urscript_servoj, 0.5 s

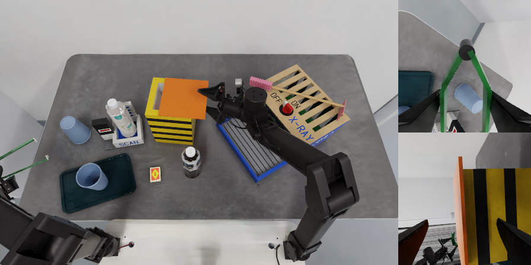R joints 24 106 68 27 -42 81, 440 3 226, 41 90 -15, -6 -13 -99, 89. L joints 63 79 77 -58 18 -65, 201 572 226, 45 28 -85, 70 49 53, 61. Camera 2 8 893, 43 1 -90, 2 -100 0
servoj([0.4162, 1.8501, 1.1947, 0.4788, -0.7309, 1.4113]) # right
rq_move(0) # right
servoj([1.1079, 1.3757, 1.3451, -1.0174, 0.3133, -1.1411]) # left
rq_move(82) # left

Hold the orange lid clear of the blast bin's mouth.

servoj([0.4133, 1.8709, 1.1799, 0.5606, -0.7396, 1.4492]) # right
rq_move(2) # right
servoj([1.0975, 1.3632, 1.3384, -0.9904, 0.3204, -1.1151]) # left
rq_move(89) # left
